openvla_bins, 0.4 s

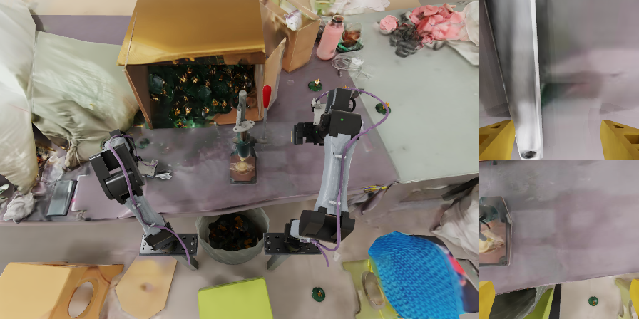R 240 -74 837, -4 4 100, 100 2 4, 93. L -443 74 1076, -14 53 83, 3 84 -54, 57. Camera 1002, 1 -49 -87

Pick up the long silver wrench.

128 128 128 128 128 128 255 150 115 105 125 143 123 172
